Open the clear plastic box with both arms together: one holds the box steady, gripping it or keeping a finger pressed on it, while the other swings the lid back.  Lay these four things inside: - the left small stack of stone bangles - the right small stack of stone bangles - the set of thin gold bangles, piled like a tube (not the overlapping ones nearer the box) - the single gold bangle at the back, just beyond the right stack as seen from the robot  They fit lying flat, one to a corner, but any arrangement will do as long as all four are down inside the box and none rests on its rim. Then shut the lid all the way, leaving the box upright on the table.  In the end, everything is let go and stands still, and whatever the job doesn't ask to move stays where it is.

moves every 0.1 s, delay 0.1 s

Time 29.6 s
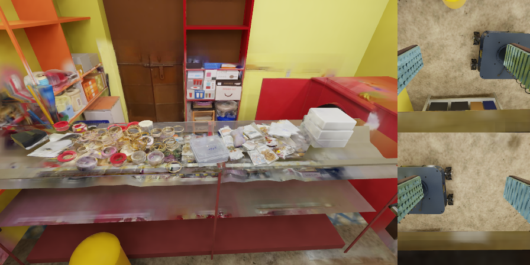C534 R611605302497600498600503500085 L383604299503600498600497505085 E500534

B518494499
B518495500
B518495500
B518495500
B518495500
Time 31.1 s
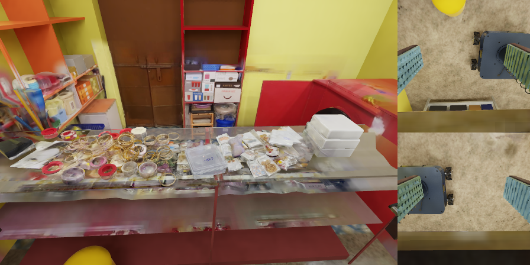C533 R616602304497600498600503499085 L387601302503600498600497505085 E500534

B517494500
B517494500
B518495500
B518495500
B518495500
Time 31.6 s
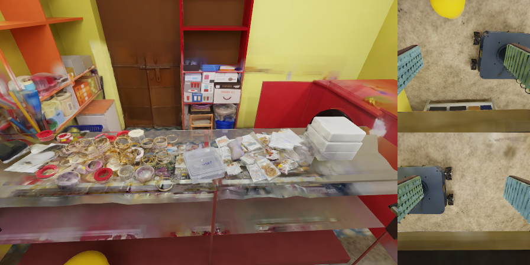C534 R613604306497600498600503500085 L385603301503600498600497506085 E500534

B518495499
B518495499
B518495500
B518494500
B518494500
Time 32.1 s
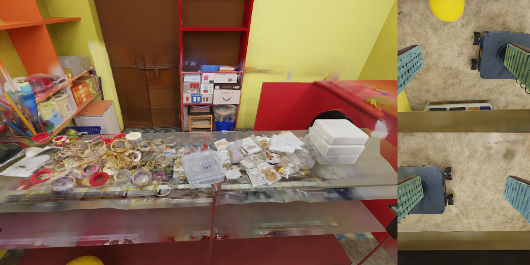C534 R616606303497600498600503499085 L387606301503600498600497505085 E500534

B518494500
B518495500
B518495500
B517495500
B517495500
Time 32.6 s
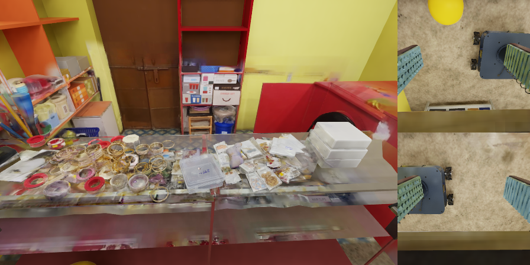C533 R615601303497600498600503501085 L387601298503600498600497506085 E500534

B517495500
B518495500
B518494500
B518494500
B518494500
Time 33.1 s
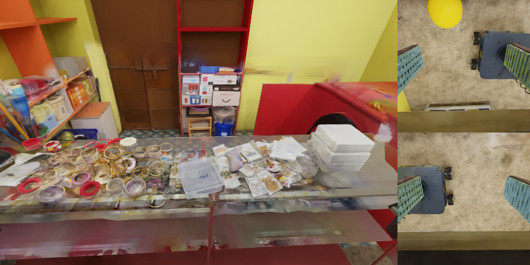C534 R616605306497600498600503500085 L388605303503600498600497505085 E500534

B518495500
B518495500
B518495500
B518495500
B518494500
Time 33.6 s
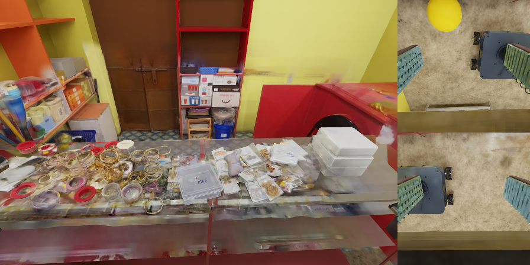C534 R615598306497600498600503499085 L387597303503600498600497505085 E500534

B518494500
B518494499
B518495499
B518495500
B518495500
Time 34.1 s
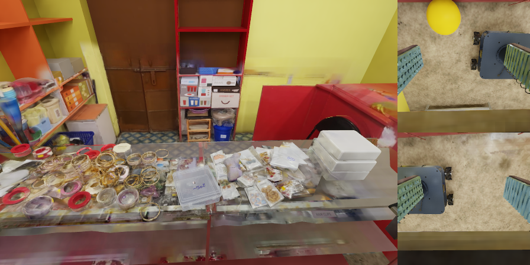C534 R614602305497600498600503499085 L386602302503600498600497505085 E500534

B518495500
B518495500
B518495500
B517495500
B517494500
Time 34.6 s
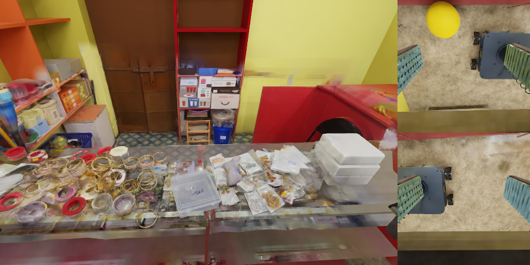C533 R616600306497600498600503499085 L388599305503600498600497504085 E500534

B517494500
B518494500
B518495500
B518495500
B518495500
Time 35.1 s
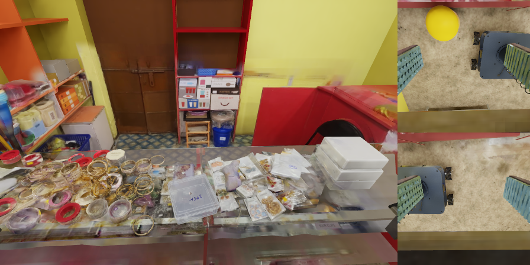C534 R614603301497600498600503499085 L386603300503600498600497504085 E500534

B518495499
B518494499
B518494500
B518494500
B518495500
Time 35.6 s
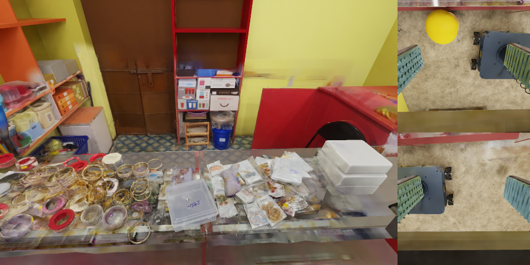C534 R615603303497600498600503500085 L387602300503600498600497505085 E500534

B518495500
B518495500
B518495500
B518495500
B518495500
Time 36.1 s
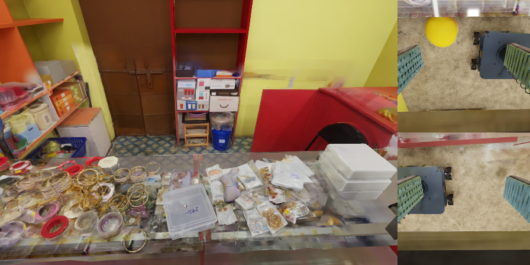C534 R612604305497600498600503499085 L384604302503600498600497505085 E500534

B518494500
B518494500
B518494499
B518495500
B518495500
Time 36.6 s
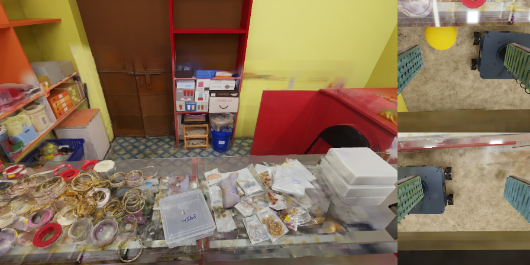C533 R612600301497600498600503500085 L384599298503600498600497505085 E500534

B517495500
B517495500
B517495500
B518495500
B518494500
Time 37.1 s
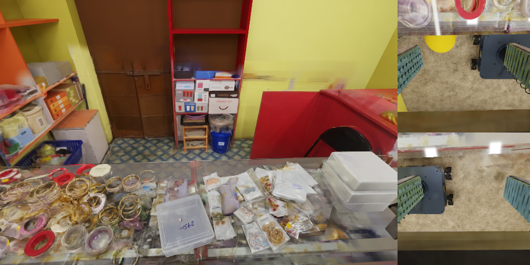C533 R614602305497600498600503500085 L385602302503600498600497505085 E500534

B518494500
B518494500
B518495500
B518495499
B518495500
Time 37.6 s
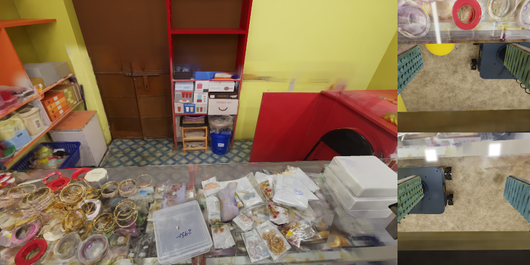C534 R615602307497600498600503502085 L387602297503600498600497508085 E500534

B518495500
B518495500
B513496500
B508497500
hold
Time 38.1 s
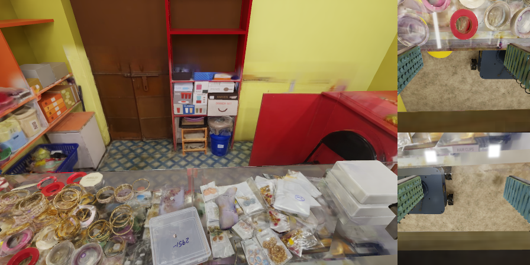C534 R612601304497600498600503500085 L384601301503600498600497505085 E501535

hold
hold
E594618
E594618
E548573
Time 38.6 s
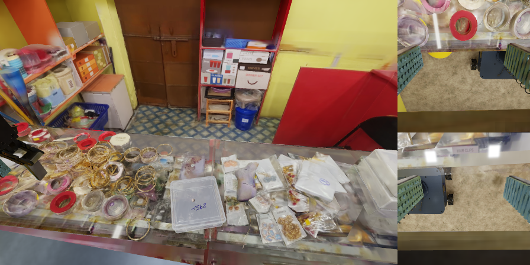C543 R622601285497600499599503484085 L396600317503600497599497489085 E510544

E510519
hold
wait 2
L502501501500498500500
L505501502500496500500
L508502502500495500500
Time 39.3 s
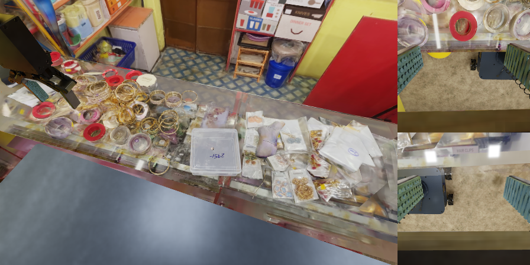C557 R629597260496600499595503467085 L412597331502600497597497474085 E519557

L510503503501493499500
L512504504501491499500
L515505504500490499500
L517506504500489499500
L519507503500487499500
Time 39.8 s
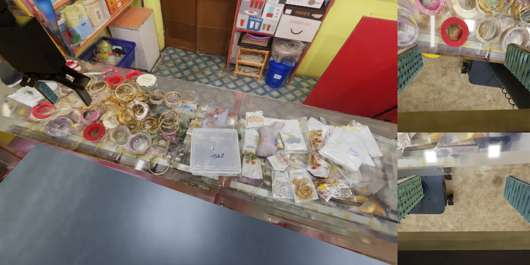C557 R629597260496600499594503467085 L419599333504600498600496491085 E519557

L520508503500486499500
L522508503499485498500
L524509502499485498500
L526509501499484498500
L527510499499483497500
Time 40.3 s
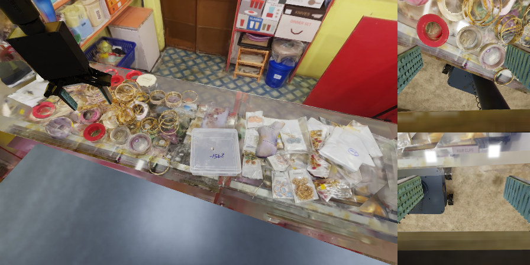C557 R629597260496600499594503467085 L431603335508600499597493521085 E519557

L528511498498483497500
L529511497497482497500
L530511495497482497500
L530511494496482497500
L531512492496482497500
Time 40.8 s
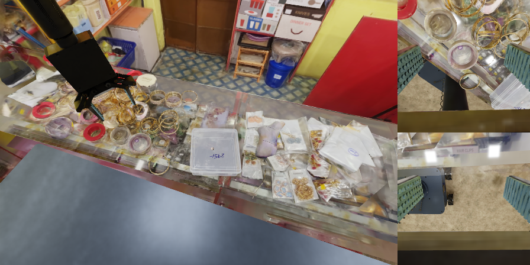C557 R629597260496600499594503467085 L446609334514599499583489555085 E519557

L532512491495482497500
L531511489494482497500
L529510488494482497500
L529510487494483497500
L529510486494483497500
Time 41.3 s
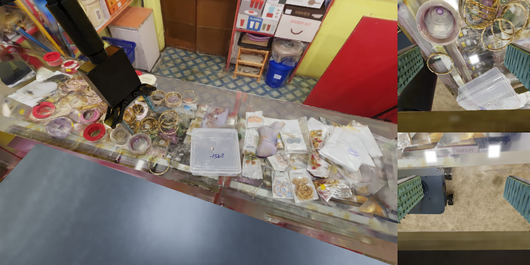C557 R629597260496600499594503467085 L463615329521598495557492582085 E519557

L527509485493484497500
L526508485493485497500
L525508484493485498500
L522507485493486499500
L521506485493488498500
